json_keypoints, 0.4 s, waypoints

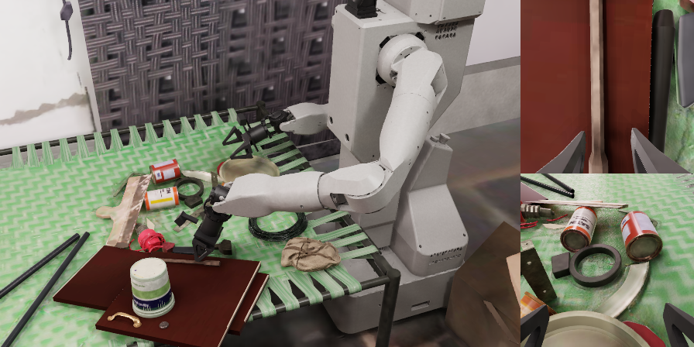R 437 -252 128, 93 -1 -38, -1 -100 2, 89. L 675 196 76, 38 -3 -93, -52 -84 -18, 36. Camera 980 1557 1314, -28 -77 -56, -94 34 0
{"right": {"points": [325.5, -250.9, 173.1, 437.2, -197.7, 127.3, 436.4, -307.1, 129.0]}, "left": {"points": [629.8, 199.9, 187.3, 660.4, 172.8, 71.0, 689.5, 220.0, 81.3]}}

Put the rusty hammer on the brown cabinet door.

{"left": {"points": [601.5, 178.0, 217.0, 629.3, 139.4, 103.1, 650.7, 193.7, 104.9]}}
